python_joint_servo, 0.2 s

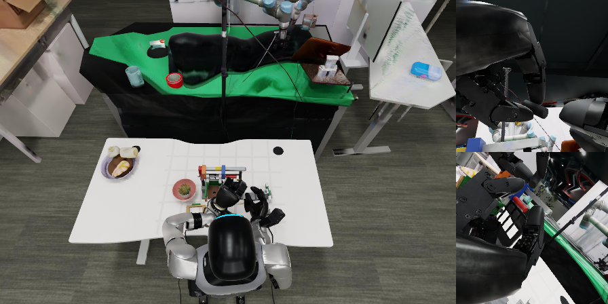R joints 12 -14 22 -12 54 -17 -26, 289 -105 207, 57 52 63, 80 -53 -28, 28, tips -9 70 128, 0 108 126, -44 50 62. L joints -51 24 -86 2 48 48 64, 314 -70 241, 80 -54 -24, 20 63 -75, 11, tips -14 -78 124, -12 -99 123, -52 -47 58. Camera -146 11 1138, 57 -3 -82, -7 -100 -1
right.servo_j([0.213, -0.237, 0.380, -0.211, 0.938, -0.295, -0.456])
right.gripper.move(0.028)
right.move_thumb(-0.009, 0.070, 0.128)
right.move_index(0.000, 0.108, 0.126)
right.move_middle(-0.044, 0.050, 0.062)
left.servo_j([-0.885, 0.423, -1.501, 0.036, 0.830, 0.835, 1.111])
left.gripper.move(0.011)
left.move_thumb(-0.014, -0.078, 0.124)
left.move_index(-0.012, -0.099, 0.123)
left.move_middle(-0.052, -0.047, 0.058)

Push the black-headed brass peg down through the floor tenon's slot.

right.servo_j([0.215, -0.237, 0.388, -0.212, 0.932, -0.295, -0.454])
right.gripper.move(0.025)
right.move_thumb(-0.009, 0.069, 0.128)
left.gripper.move(0.000)
